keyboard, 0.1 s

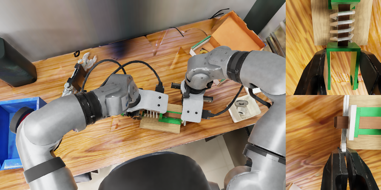R 127 654 187, -2 98 -19, -99 0 14, 5. L -7 648 168, 23 97 -4, -15 0 -99, 38. Camera 698, 0 95 31, 100 0 0

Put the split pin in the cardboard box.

R> r1 w2 x3 L> x38
